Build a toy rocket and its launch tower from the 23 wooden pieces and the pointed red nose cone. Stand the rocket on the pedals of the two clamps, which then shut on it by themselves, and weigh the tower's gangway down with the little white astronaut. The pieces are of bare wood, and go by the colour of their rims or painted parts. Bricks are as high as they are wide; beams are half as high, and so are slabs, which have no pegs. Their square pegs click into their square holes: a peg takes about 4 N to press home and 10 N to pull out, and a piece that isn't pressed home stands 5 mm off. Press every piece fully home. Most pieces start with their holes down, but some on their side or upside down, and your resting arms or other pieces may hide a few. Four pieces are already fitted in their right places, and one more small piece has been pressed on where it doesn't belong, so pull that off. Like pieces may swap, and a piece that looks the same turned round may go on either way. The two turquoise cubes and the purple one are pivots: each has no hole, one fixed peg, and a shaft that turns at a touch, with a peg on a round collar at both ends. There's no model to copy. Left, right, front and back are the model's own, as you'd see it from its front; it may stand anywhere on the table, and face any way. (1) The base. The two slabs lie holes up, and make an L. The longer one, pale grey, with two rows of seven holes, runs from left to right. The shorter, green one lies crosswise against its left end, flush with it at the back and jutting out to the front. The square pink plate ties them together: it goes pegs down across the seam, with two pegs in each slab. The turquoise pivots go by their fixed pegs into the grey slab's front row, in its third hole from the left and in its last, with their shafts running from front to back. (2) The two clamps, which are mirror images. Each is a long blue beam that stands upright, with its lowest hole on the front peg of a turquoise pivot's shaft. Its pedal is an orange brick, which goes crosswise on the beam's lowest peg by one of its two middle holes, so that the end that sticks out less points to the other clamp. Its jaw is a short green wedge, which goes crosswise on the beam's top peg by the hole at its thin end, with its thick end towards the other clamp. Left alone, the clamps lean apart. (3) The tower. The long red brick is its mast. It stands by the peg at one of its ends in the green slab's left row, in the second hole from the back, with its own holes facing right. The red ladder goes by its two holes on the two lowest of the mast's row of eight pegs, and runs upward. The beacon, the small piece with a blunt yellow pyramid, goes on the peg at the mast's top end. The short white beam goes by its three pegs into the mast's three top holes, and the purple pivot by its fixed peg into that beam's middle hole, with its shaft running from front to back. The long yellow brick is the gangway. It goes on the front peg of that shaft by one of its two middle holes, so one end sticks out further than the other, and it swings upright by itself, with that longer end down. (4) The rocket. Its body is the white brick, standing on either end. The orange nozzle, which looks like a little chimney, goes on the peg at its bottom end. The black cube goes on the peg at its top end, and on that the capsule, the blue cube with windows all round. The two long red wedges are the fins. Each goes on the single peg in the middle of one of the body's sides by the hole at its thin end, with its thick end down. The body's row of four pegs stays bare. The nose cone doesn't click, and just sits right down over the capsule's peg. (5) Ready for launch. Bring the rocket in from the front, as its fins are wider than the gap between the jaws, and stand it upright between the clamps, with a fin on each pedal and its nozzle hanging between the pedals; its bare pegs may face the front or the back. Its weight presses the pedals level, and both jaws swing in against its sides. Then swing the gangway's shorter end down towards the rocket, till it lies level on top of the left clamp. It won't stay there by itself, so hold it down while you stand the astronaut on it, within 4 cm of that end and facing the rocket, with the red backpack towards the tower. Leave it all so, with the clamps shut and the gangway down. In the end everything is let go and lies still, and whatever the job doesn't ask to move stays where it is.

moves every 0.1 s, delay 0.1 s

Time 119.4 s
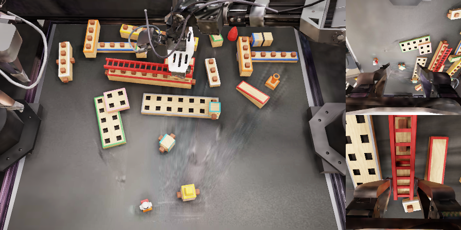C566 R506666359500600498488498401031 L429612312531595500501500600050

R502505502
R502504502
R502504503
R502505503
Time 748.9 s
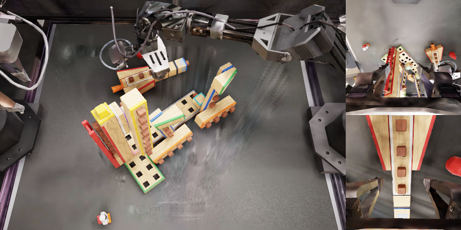C566 R486672365498600502539502408064 L430611311532595501500499600053

R504516500
R504516500
R504516500
R504513500
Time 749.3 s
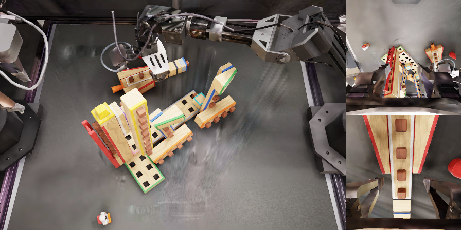C566 R486675365498600502540502408064 L430611311532595501500499600053

R504510501
R504508500
R505508500
R504507500
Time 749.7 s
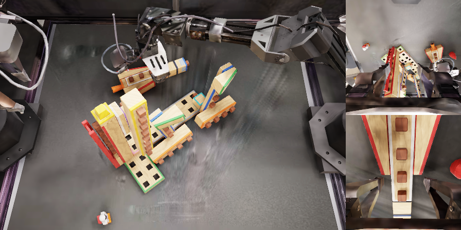C566 R486676365498600502540502408064 L430611311532595501500499600053

R504506501
R503506501
R503504501
R502502501
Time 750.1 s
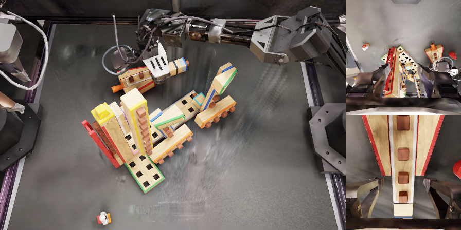C566 R487677365499600501540501408064 L430611311532595501500499600053

R502501501
R501500502
hold
hold
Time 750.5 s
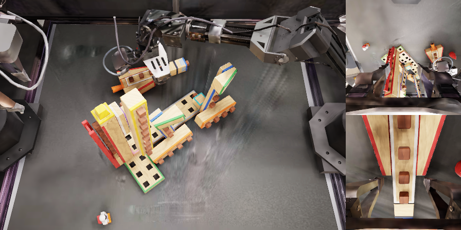C566 R487678365500600501539501408064 L430611311532595501500499600053

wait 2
R499499500501500500460
R500499501501499500460
R500500501500500500460
R499499500500500501470
